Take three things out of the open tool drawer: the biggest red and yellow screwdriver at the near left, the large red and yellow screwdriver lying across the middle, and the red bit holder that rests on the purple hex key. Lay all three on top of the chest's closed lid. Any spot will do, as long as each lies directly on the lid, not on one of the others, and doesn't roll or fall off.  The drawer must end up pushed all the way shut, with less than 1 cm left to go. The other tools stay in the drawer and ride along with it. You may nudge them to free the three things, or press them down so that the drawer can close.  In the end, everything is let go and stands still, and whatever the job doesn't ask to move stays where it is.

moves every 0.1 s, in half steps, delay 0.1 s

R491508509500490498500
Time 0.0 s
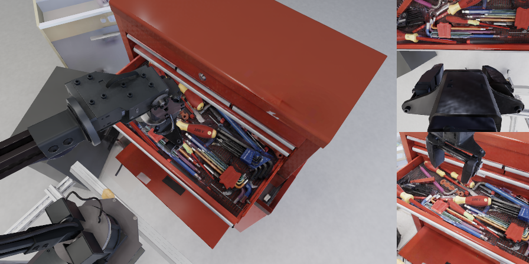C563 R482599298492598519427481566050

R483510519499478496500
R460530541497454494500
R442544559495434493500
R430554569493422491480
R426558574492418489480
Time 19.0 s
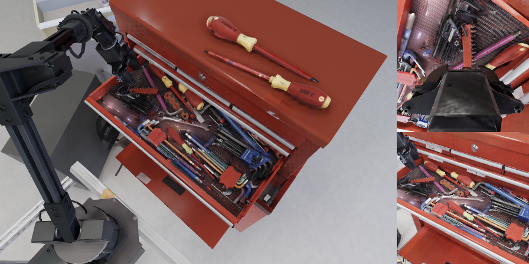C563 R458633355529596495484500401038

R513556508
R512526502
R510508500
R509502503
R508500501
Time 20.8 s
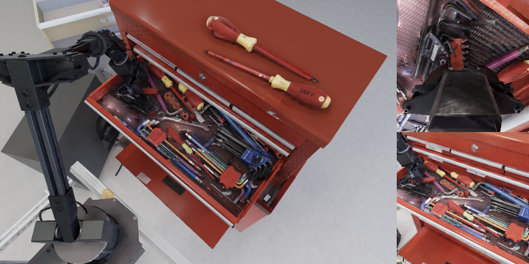C563 R461647358530595497484502401038

R507520493
R503514493496500501462
R501512492496502501462
R499508492496500501477
R501506494496500501479
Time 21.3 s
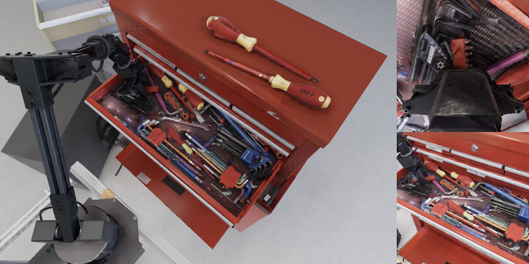C563 R462649358530595497483502401022

R501506494498502500479
R499506494498500500479
R499504496
R499504496
R499504496
R501504496
R499504496
hold
R502490498498512500490
R506480497498524500490
R504460497500516500490
R500440502
R491416495504494501490
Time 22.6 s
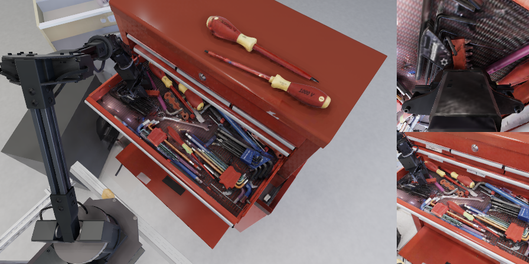C563 R463649355530595489474497403022

R484390490508488501490
R483360482510474502490
R484346474509464505490
R493332483509452505490
R503326491509444507490
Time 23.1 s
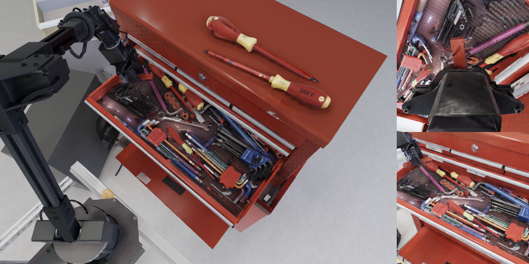C563 R463623349530595495493496400022

R529342516509438509490
R553352541512430510490
R585398568511436508490
R609440589509442507490
R598498584503458506490
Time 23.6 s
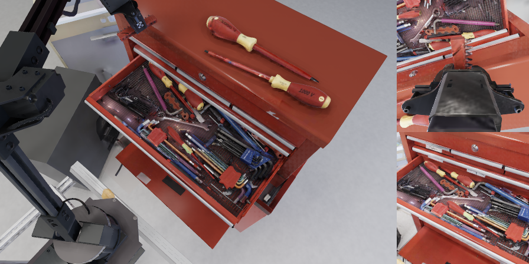C563 R472591358519597514556501417022

R583536570499474506490
R549544541497486505490
R523540519
R505522507500498500490
R499510506
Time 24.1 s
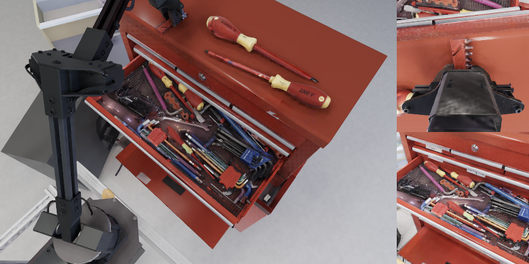C563 R486600370513598513569500427022

R498506502502498500517
R498504502502498500517
R498504500498498500514
R500496500
R502496502
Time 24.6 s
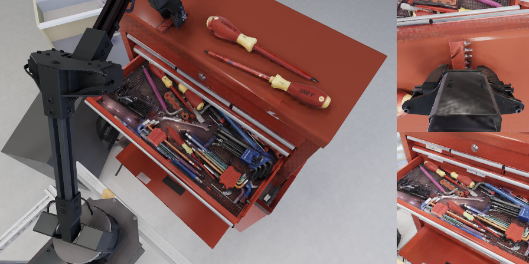C563 R486601371513598514569501428037

R500494502
hold
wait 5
R498484500504500499500
R498472498
R497444490510500498500
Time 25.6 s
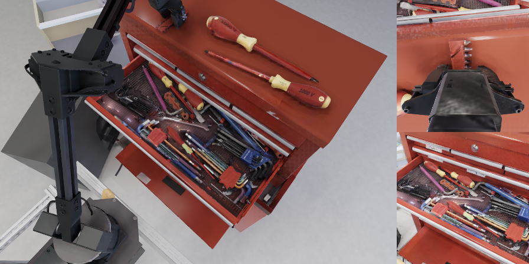C563 R486601371513598514570501428038

R492418485516502496500
R476438435510528500500
R463460388507552507500
R455482365503558510500
R455492361503558510500
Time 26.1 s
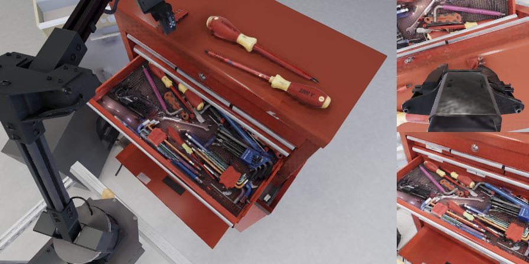C563 R482595356512598512550504413038

R459512365503558508500
R464526368503560508500
R471546373503560510500
R476562382503560510500
R483574387502560510500
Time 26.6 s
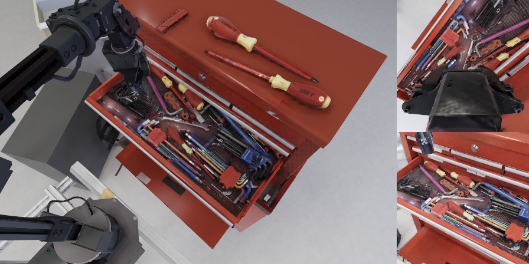C563 R473605323509600503496504400038

R486582393502560510500
R488588395502562510500
R488590397502562510500
R492594418501550508500
R492600436501540506500
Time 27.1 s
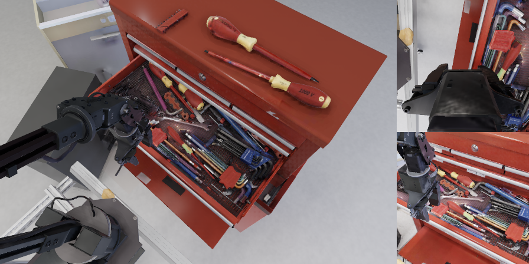C563 R469628298502600500447501415038

R494600462501522504500
R494602475497510505500
R494576485495504505500
R494552485493504505500
R497526492
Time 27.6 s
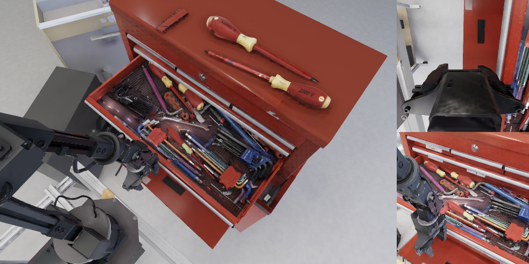C563 R469650292500600502435501424038

R497508494
hold
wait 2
R510498513504500497500
R520500523506500497500
R537502545507500495500
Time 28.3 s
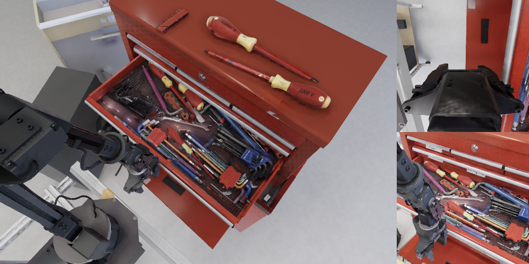C563 R469652291499600500435499424038

R552502565511502492500
R557502570511502492500
R574498590518502487500
R589496608524502482500
R594498613524502482500
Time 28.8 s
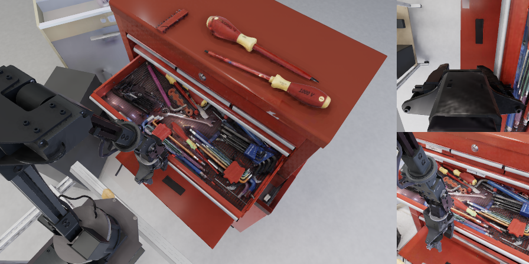C563 R475654298498600499435498424036

R589496610524500482500
R582496603522502485500
R578496597520500487500
R577494595518500485500
R570496587516502487500
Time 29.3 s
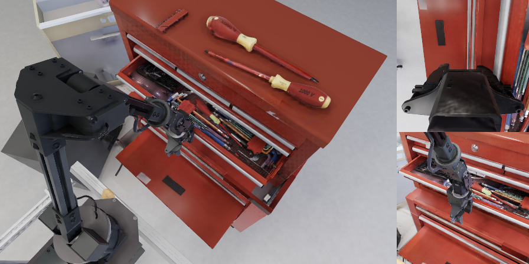C563 R491655317506599510435511425035

R558494576515500490500
R550494565513500490500
R545492560511500492500
R543492556509500493500
R543492554509500493500
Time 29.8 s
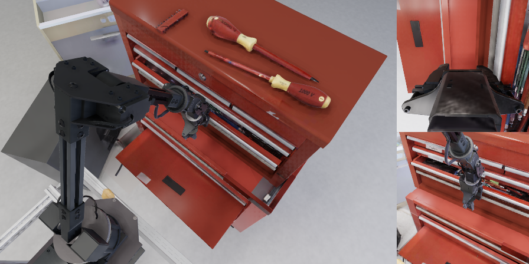C563 R500655329509599514435516425035

R531492542509498493500
R526490537511500490500
R511490519511500492500
R496488503511498492500
R487486492511500492500
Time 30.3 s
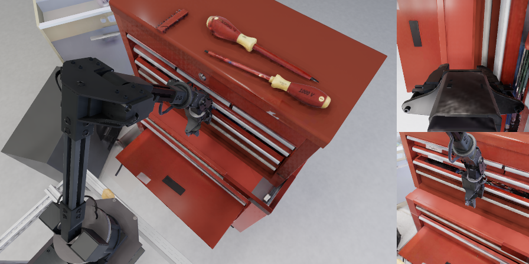C563 R501655330509599513435516425036

R477484479507500495500
R484484486
R493488497
R501492506
R501494504
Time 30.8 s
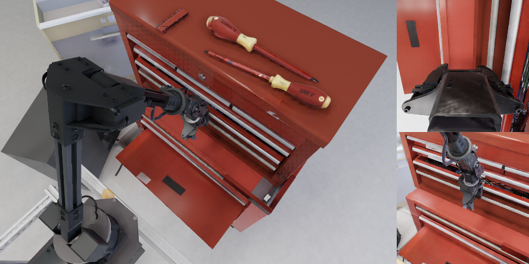C563 R499654328512598518436521426038

R501492504
R501494504
R500496502
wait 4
R488496488
R478492475
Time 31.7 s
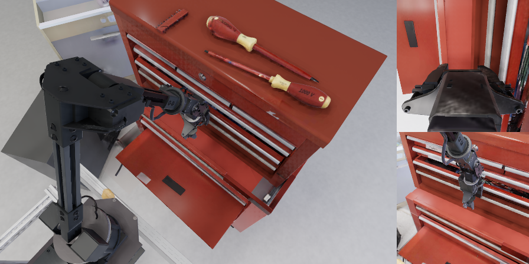C563 R499654327512597519436522426038

R461464455
R449438443
R459440456
R474452474
R486478488
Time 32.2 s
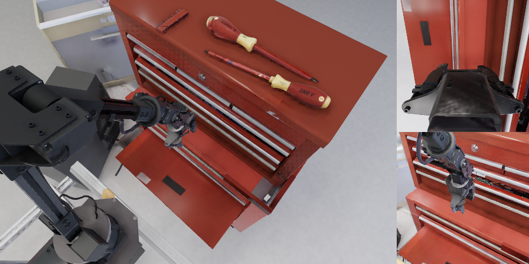C563 R491644317513597520436524427038

R495490497
hold
hold
hold
hold
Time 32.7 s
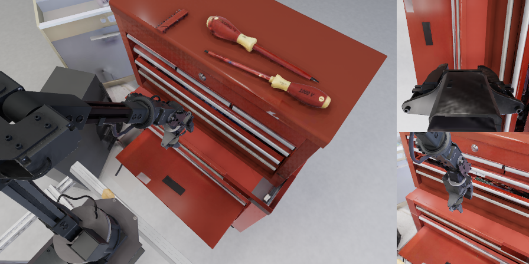C563 R490642317513597521436524427038

hold
hold
hold
hold
hold
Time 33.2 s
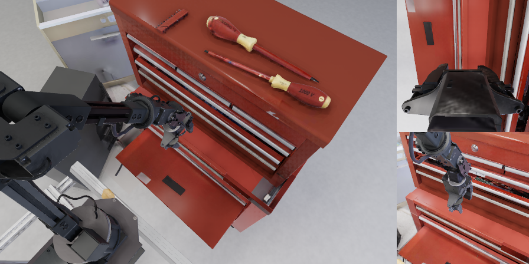C563 R489642316513597520436524427038

hold
hold
hold
hold
hold
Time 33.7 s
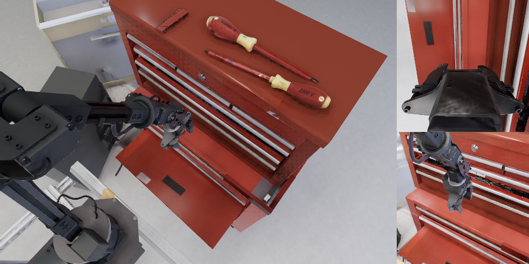C563 R489642316513597520436524427038

done
